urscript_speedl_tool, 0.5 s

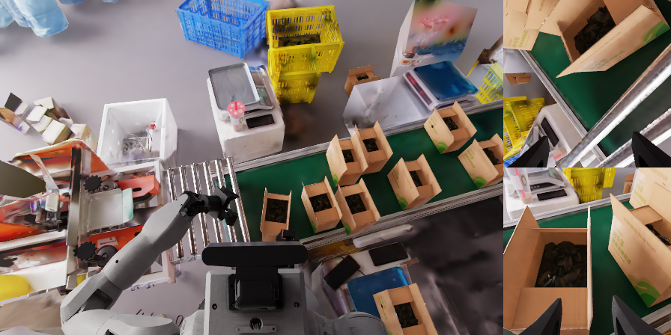R 127 1205 357, 12 42 90, 99 0 -13, 39. L -79 1139 451, 61 73 30, -45 64 -62, 62. Camera 1418, -1 88 47, 100 1 0

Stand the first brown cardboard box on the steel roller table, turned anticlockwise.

speedl(in_tool([0.000, 0.000, 0.000, 0.00, 0.00, 0.00]), a=5) # right
rq_move(157) # right
speedl(in_tool([0.029, -0.029, 0.051, -0.41, 0.09, 0.61]), a=5) # left
rq_move(81) # left
